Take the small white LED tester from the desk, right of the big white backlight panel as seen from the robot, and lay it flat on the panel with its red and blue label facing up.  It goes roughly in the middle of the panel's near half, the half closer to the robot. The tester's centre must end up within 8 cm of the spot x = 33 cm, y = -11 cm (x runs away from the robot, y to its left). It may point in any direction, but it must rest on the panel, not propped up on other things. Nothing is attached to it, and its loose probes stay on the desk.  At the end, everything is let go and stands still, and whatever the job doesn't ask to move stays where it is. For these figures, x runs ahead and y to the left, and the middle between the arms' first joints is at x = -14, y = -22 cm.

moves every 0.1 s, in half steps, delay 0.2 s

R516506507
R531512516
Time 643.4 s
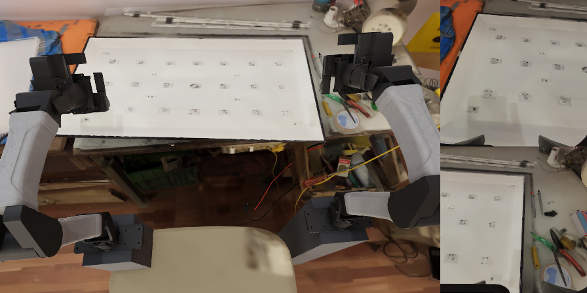C562 R583657384495568574600501507073 L409659371496568573600499506073

R558524530500498500500
R573538541
R591558554498490498500
R596570561498486498500
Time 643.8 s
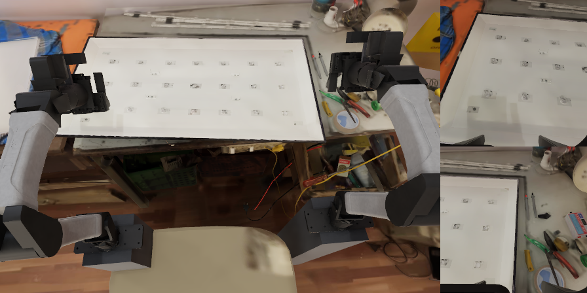C562 R592657388497566575600501503073 L409659371496568573600499506073

R600574565498484500500
R600576565500482500500
R598572567500482500500
R597560573504482498500
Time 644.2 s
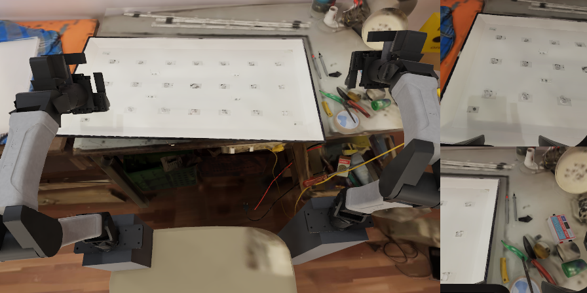C562 R611667396497567574600501503073 L409659371496568573600499506073

R599550579508482499500
R599552581510484497500
R599564579508486499500
R595574577506486498500
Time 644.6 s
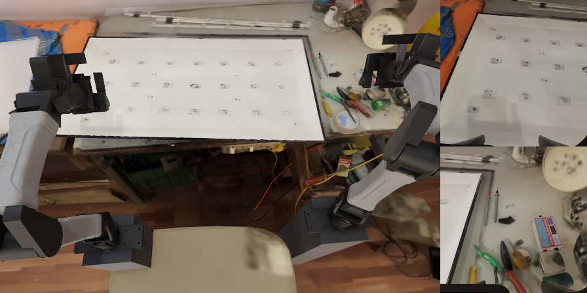C562 R629676407495567574600501507073 L409659371496568573600499506073

R581576570504486500500
R568574563504488500500
R543566551502490500500
R527560542502492500500
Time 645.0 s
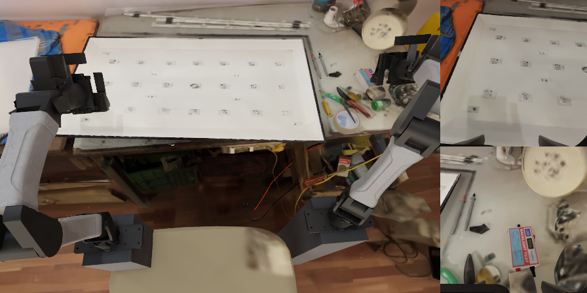C562 R645687418493565576600500510073 L409659371496568573600499506073

R512552531500492502500
R505546522500494502500
R501536514
R497530508
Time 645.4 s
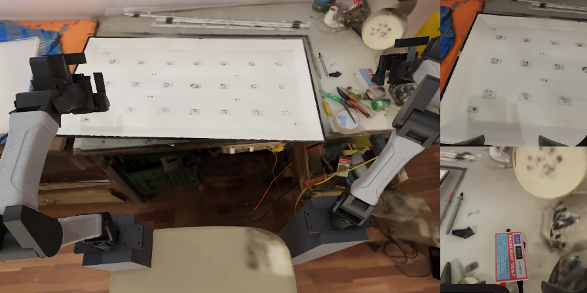C562 R648693424491564576599499512073 L409659371496568573600499506073

R498526504
R498526502
R496528502
R496528502496496504500
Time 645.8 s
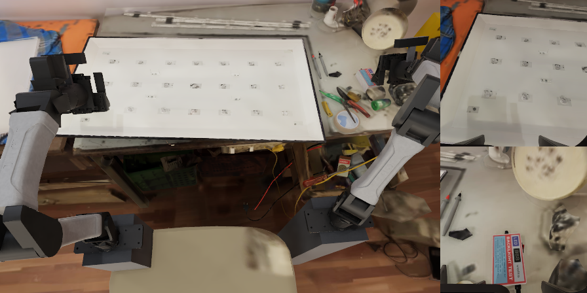C562 R649693424492563577599499512073 L409659371496568573600499506073

R496526500
R498518498
R498508498
hold
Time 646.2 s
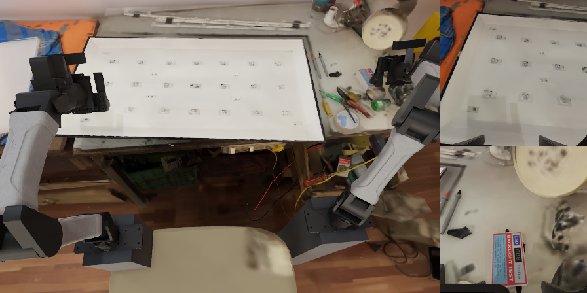C562 R648696425490564576599500514073 L409659371496568573600499506073

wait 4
R494502502
R491504507500498500500
R487506519500496500500
R482512529500494500500
R477516541500492500500
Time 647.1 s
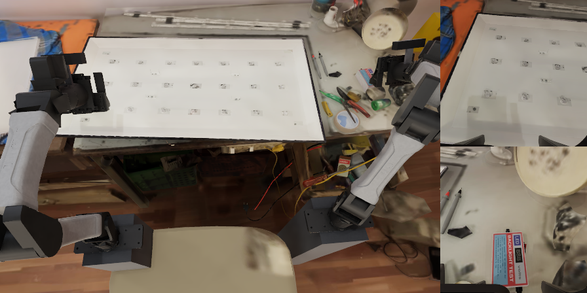C562 R649696425489564576599500514073 L409659371496568573600499506073

R475522546500492500500
R477528543500492500500
R481532537498494502500
R488534523
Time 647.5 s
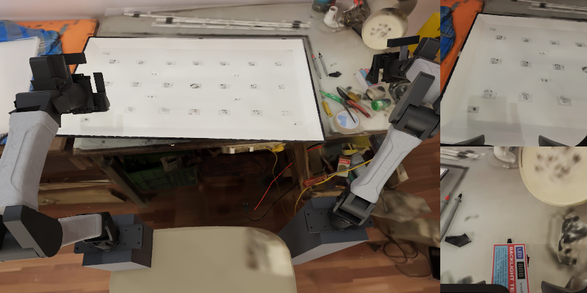C562 R646699433487563576598499518073 L409659371496568573600499506073

R493534516496498502500
R492530505
R494524506498500502500
R494516506
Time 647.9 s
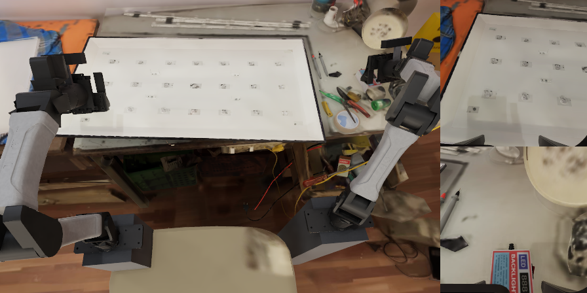C562 R646704435485565575598501519073 L409659371496568573600499506073

R494514506498500502500
R494510506
R494506506
R492504503
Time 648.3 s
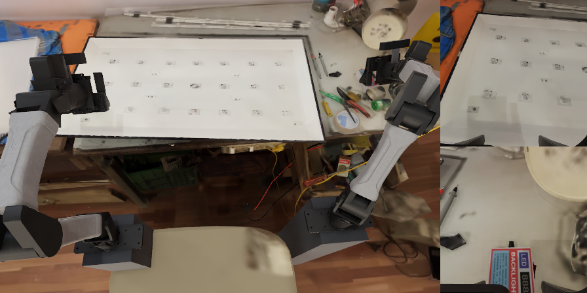C562 R646706435484565574598501519073 L409659371496568573600499506073

R492504503
R494502504
R496502502
hold
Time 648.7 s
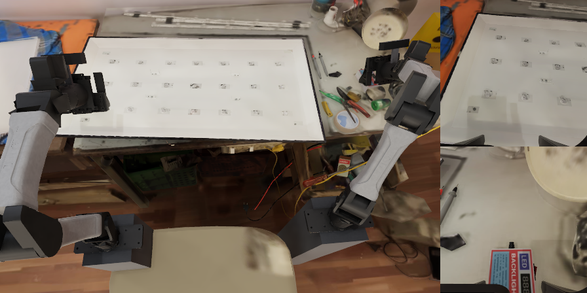C562 R645706436484565574598501520073 L409659371496568573600499506073

hold
hold
R500502500500500500460
R500502500500500500460
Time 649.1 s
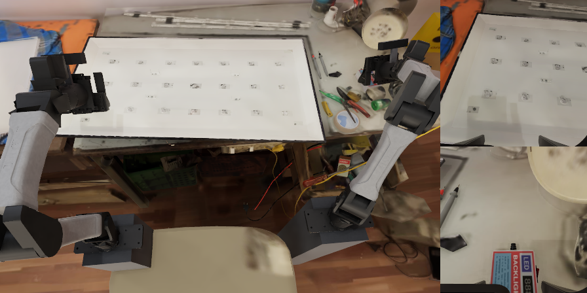C562 R645706436484565574598501520073 L409659371496568573600499506073

R500502500500500500460
R502502498500500500460
R502502498500500500460
R502502498500500500460
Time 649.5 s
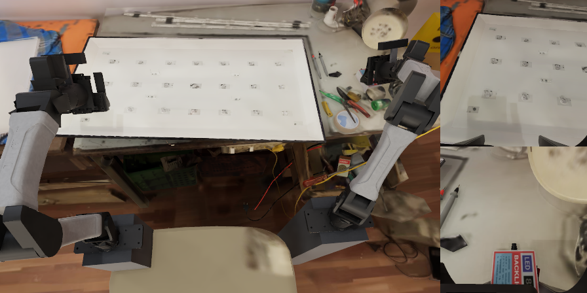C562 R645706436484565574598502520053 L409659371496568573600499506073

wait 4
R499492508
R497482516
R493456522
R486432523
R465400516502496498490
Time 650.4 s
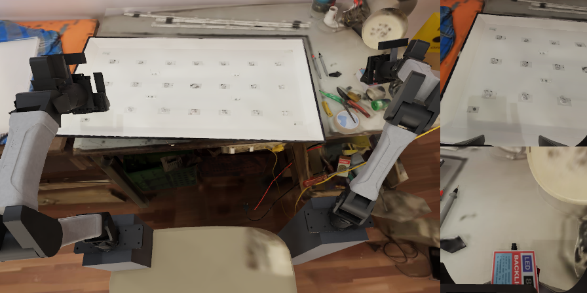C562 R645706437483566573598502520053 L409659371496568573600499506073

R447378508502492498490
R410376490502486500490
R381362478504482500490
R358360472508480499490
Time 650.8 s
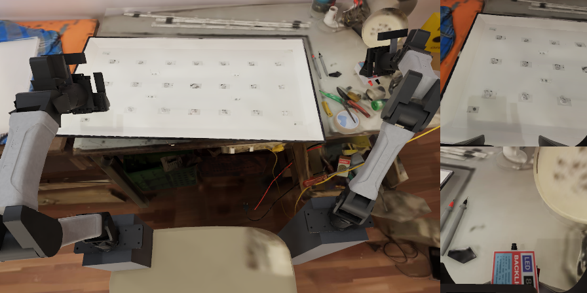C562 R638699439479568571597505524053 L409659371496568573600499506073

R344370469512480499490
R338400467510482499490
R342428465508484501490
R350442470508486499490
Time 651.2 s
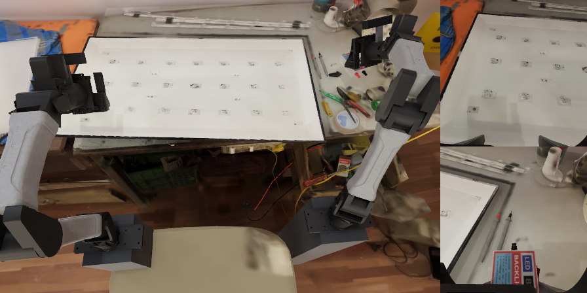C562 R614684435470567568593505536053 L409659371496568573600499506073

R353444476510488499490
R357440480514488499490
R355436484518490499490
R355436484520490501490
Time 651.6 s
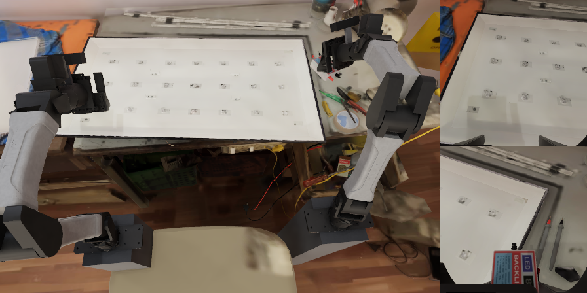C562 R587684429461569561588508547053 L409659371496568573600499506073

R355438484518492501490
R355444486518492503490
R357446486518494503490
R355452484518494505490
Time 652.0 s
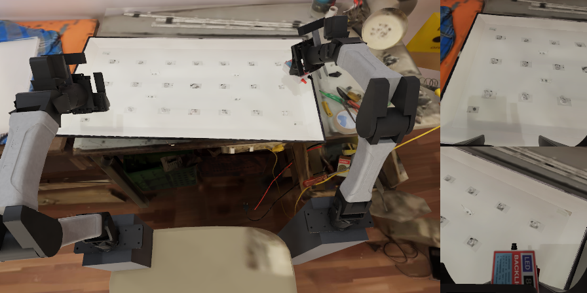C562 R561683425455568557583508556053 L409659371496568573600499506073

R355452486516494505490
R354458488516494505490
R354464492514494507490
R352470500514496507490
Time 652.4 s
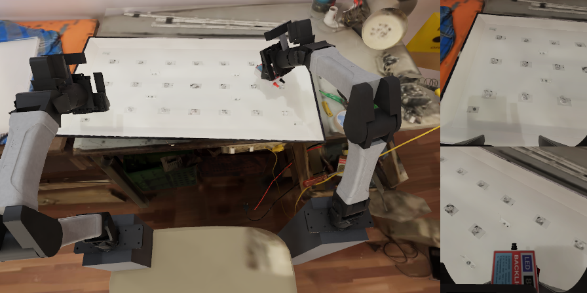C562 R535682419450568554577507563053 L409659371496568573600499506073

R350476502514496507490
R348480500512496507490
R348480500511496509490
R348484498511496509490
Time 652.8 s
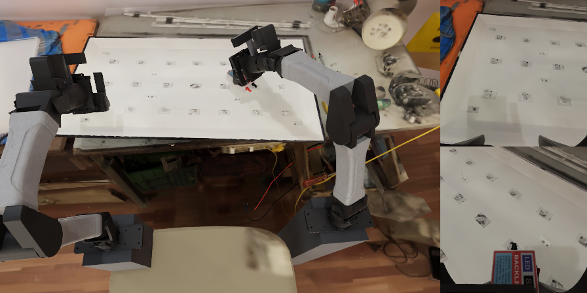C562 R510684416445567551572507569053 L409659371496568573600499506073

R350488496509496509490
R362498495507498509490
R376504492506498506490
R400514491
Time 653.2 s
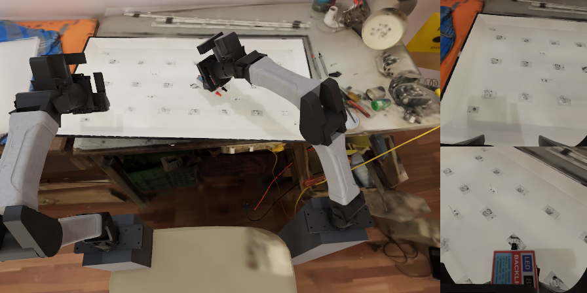C562 R483687414439563548567508574053 L409659371496568573600499506073

R416518494504502502490
R442520498
R458522501504504502490
R478518503
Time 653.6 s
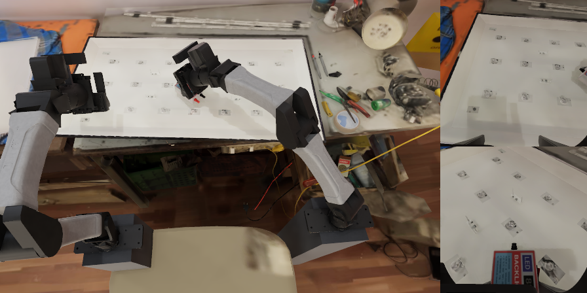C562 R467694412437563546564508576053 L409659371496568573600499506073

R485510509506504504490
R487498511508504507490
R487504509506502506490
R491506507506502504490
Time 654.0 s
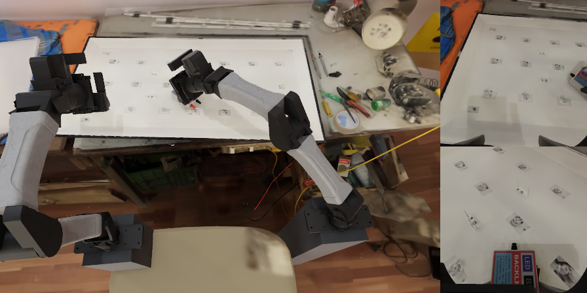C562 R466699411438564546565508576053 L409659371496568573600499506073

R492504505504502504490
R494504504
R496504502
R496504502
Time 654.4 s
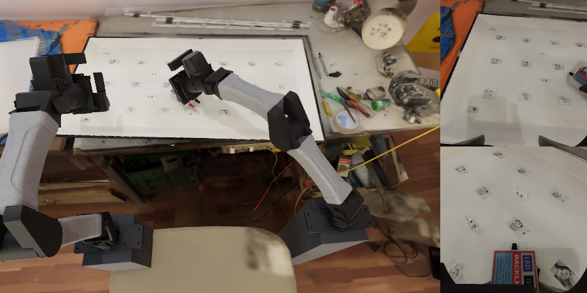C562 R465699412437562547565508576053 L409659371496568573600499506073

R496504502
R498504500
R500506498
R500506496
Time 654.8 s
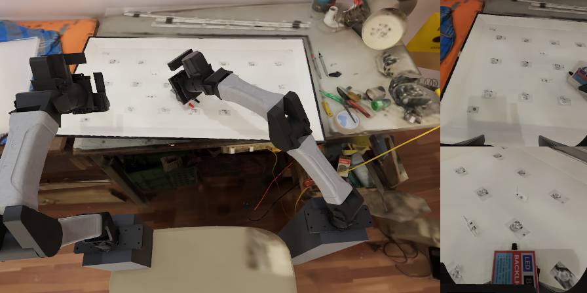C562 R464699412437561548565508575053 L409659371496568573600499506073

R502506494
R504506494
R504506494
R505506492498500496522
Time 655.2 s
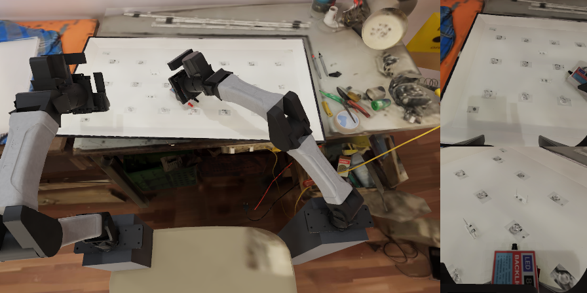C562 R464699413436560549565508575053 L409659371496568573600499506073

R504506494498500496522
R504506494498500496521
R500496496
R500492502
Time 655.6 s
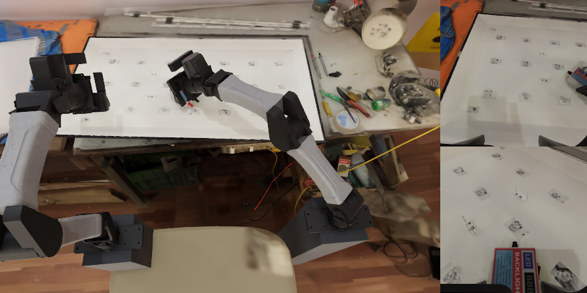C562 R464701412438562548566508575075 L409659371496568573600499506073

R502490504
R502490506
R502476504
R504466502
R510442495
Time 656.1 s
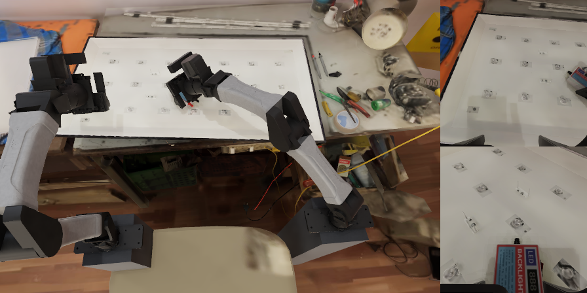C562 R464701411438562548566508575074 L409659371496568573600499506073

R515418491
R532392476
R544368465506500506500
R549368463507500509500
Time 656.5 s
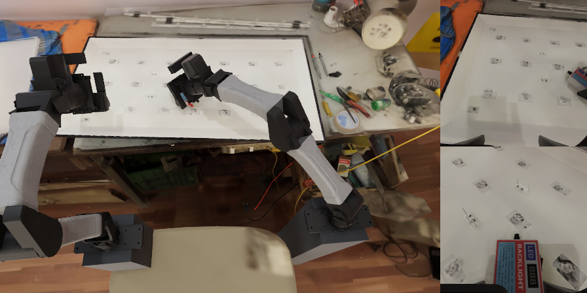C562 R467700409440565546566508575074 L409659371496568573600499506073

R542378469509500511500
R529412480507500509500
R523442488506500506500
R514464495504500504500
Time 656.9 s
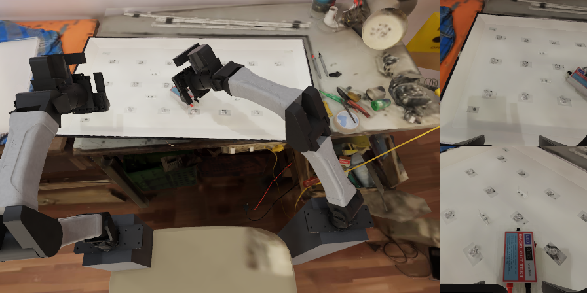C562 R474684403439563547566508575074 L409659371496568573600499506073

R510472499
R506464502506500506500
R504462502506500506500
R504462502506500506500
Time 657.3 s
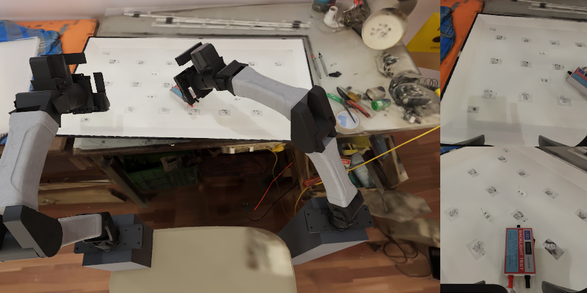C562 R475685402439564547566508575074 L409659371496568573600499506073

R504460504506500506500
R502462502506500506500
R500470502506500506500
R498484502
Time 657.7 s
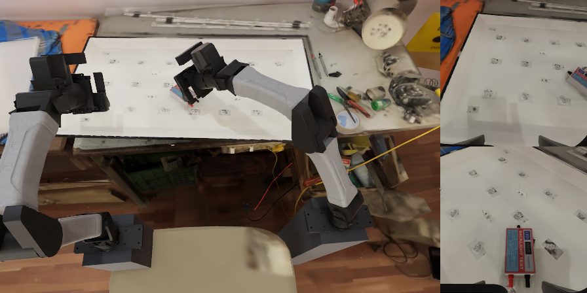C562 R475682402438563547566508575074 L409659371496568573600499506073

R498498502
R496508502
R498510502
R498508502
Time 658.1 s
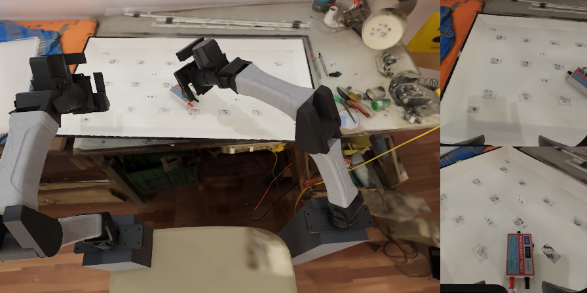C562 R475679401437561549566508575074 L409659371496568573600499506073

R498506502
R498508500
R500508500
R500508500
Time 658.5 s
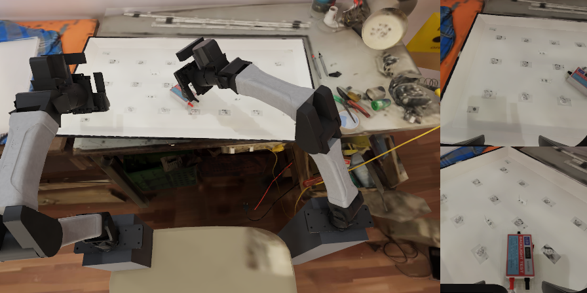C562 R475679402437560549565508575074 L409659371496568573600499506073

R500508500
R500508500
R500508500
R500508500
R500508500
R500508500
R500508500
R500508500
R500506500
R500506500
R500506500
R500506500
R500506500
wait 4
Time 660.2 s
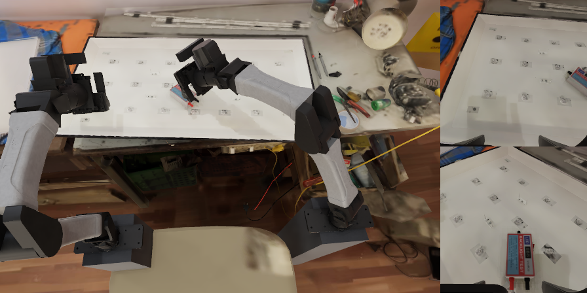C562 R475680402437561549566508575074 L409659371496568573600499506073

hold
hold
hold
hold
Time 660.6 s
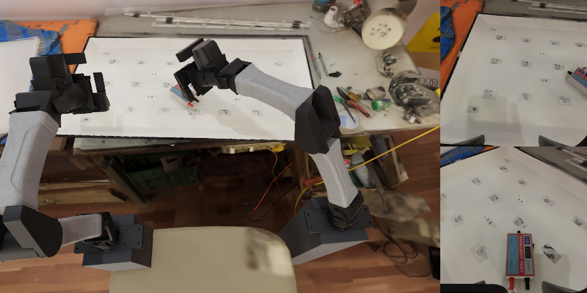C562 R475680402437561549566508575074 L409659371496568573600499506073

done
